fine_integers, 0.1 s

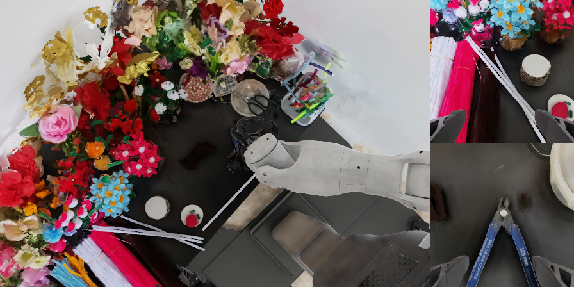R 299 -75 48, 27 -3 -96, -13 -99 0, 57. L 223 283 164, 69 -7 -72, -9 -100 0, 61. Camera 305 36 1269, 5 -5 -100, -75 -67 0
29927,-7478,4781,30915,-2000,4307,5698,22332,28322,16386,28744,-1359,11694,6092

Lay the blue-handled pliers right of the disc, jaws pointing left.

30089,-7835,4271,30894,-2023,4316,5654,22352,28340,16372,28744,-1361,11692,6200
